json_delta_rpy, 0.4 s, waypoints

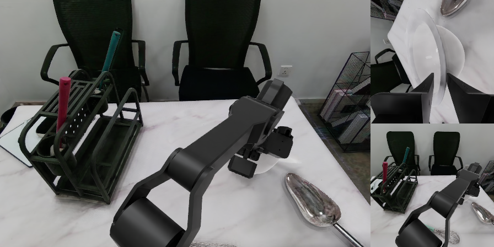R 411 152 172, 48 26 -84, -73 -41 -54, 20. Camera 36 -80 642, 40 59 -70, 84 -55 1

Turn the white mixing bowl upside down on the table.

{"arm": {"position": {"x": -20.1, "y": -11.3, "z": -13.4}, "rotation": {"roll": 0.5, "pitch": -0.3, "yaw": 0.0}}}
